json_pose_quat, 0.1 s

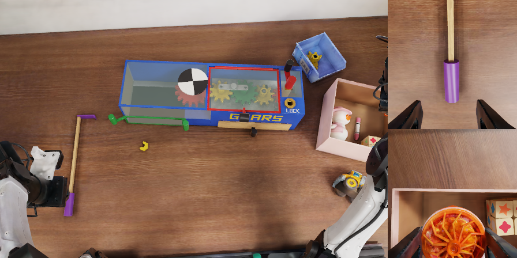R 367 -500 134, -10 -41 -91, -95 31 -4, 51. L 191 365 89, 11 -1 -99, -3 -100 0, 45. Camera 28 23 885, 37 -1 -93, -5 -100 -1
{"right": {"position": [0.367, -0.500, 0.134], "rotation": [0.164, 0.569, -0.793, 0.143], "gripper": 0.051}, "left": {"position": [0.191, 0.365, 0.089], "rotation": [0.003, 0.998, -0.014, 0.053], "gripper": 0.045}}

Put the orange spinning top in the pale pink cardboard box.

{"right": {"position": [0.360, -0.496, 0.091], "rotation": [0.176, 0.574, -0.791, 0.118], "gripper": 0.039}, "left": {"position": [0.191, 0.365, 0.088], "rotation": [0.003, 0.998, -0.015, 0.053], "gripper": 0.046}}
